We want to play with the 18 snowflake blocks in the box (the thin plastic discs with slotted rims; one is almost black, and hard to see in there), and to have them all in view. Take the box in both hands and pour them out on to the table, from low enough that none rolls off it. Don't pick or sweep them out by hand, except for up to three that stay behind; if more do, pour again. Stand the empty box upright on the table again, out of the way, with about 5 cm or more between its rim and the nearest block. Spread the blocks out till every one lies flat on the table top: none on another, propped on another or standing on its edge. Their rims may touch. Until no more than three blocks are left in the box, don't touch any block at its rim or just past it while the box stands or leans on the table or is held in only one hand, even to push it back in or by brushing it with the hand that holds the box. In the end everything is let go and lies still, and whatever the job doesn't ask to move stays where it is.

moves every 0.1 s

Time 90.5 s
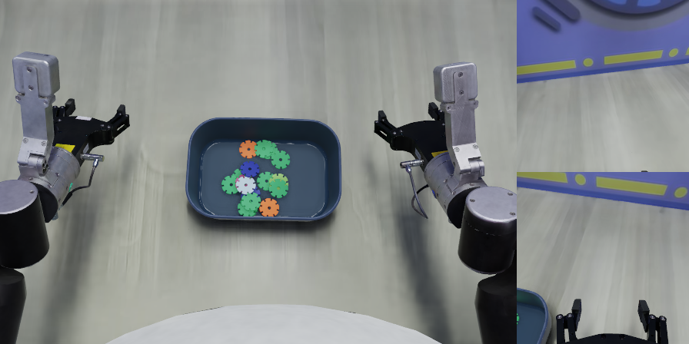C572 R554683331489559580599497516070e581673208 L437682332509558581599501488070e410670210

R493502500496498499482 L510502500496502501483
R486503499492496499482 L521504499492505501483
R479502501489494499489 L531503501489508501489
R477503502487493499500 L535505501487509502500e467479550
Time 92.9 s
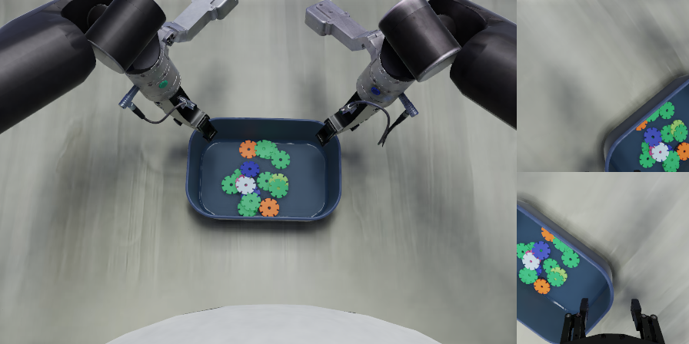C572 R530696328479598497583519553053e593609274 L473696330521598496580481443053e409608279

hold
hold
hold
hold
R498509501 L502509500
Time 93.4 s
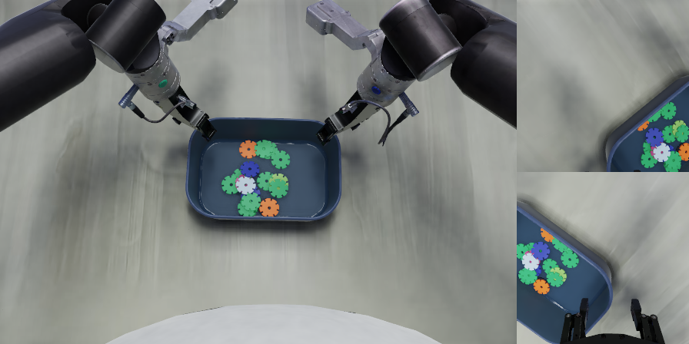C572 R530696329479598498583519553053e593609274 L473696330520598497580482443053e409607279

R496516501 L503516500
R495518498 L502518498
R497511498e492491505 L501511499e508491504
R498509499e491486506 L501509499e510486505
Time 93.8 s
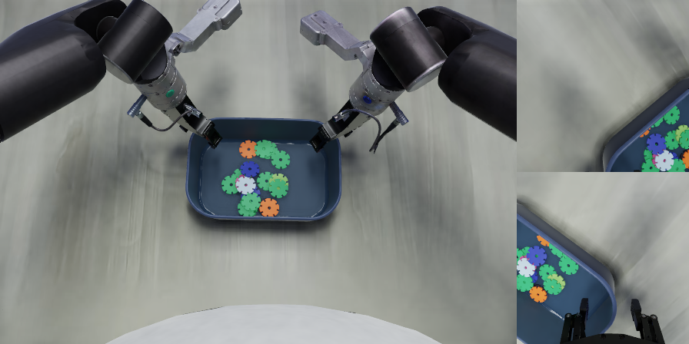C572 R528702328479598497583520553053e591609275 L474702329521598496580480443053e411608280

R500506503 L498507503
R499507501 L499508501
R499507500 L500508500
R499508499e492492505 L500509499e509492504
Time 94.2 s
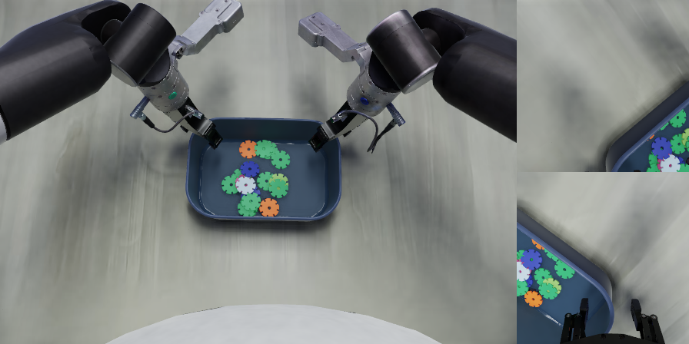C572 R528705328479598497583519553053e589608276 L475705329521598497580481443053e413606281

R498509499e490489505 L501509500e511490504
R500506502 L498506502
R499503501 L499503501
hold
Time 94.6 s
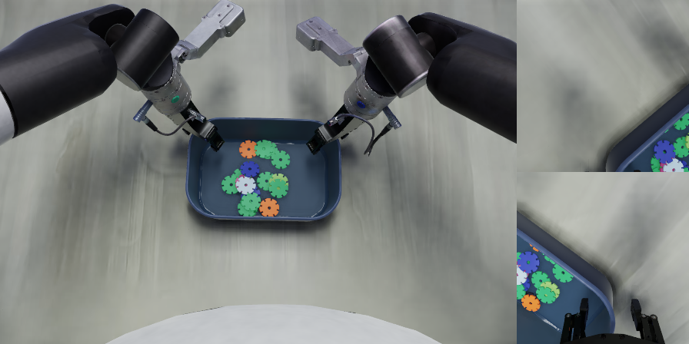C572 R527707328479598497583519553053e587605278 L475707330520598497580481443053e416604282

hold
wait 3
R500500500500500500460 L500501500499500500460
R500500500500500500460 L500500500499500500460
R500500500500500500460 L499500500500500500460
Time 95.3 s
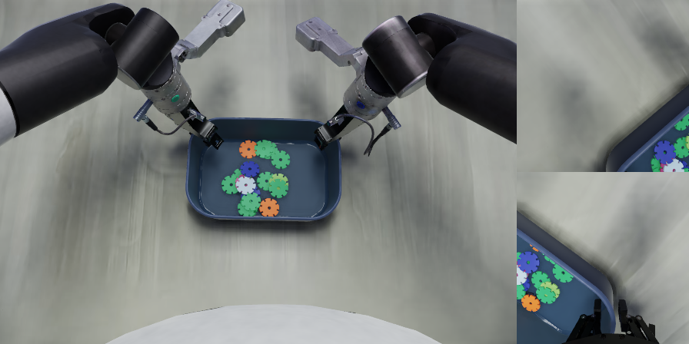C572 R527707328479598497583519553014e587605278 L475707330520598496580481443014e416605282

R500500500500500500479 L499500500500500500478
R500500500500500500494 L500500500500500500493
L500500500500500500495
L500500500500500500495
L500500500500500500495
R500489502502500500496 L500489502502500500495
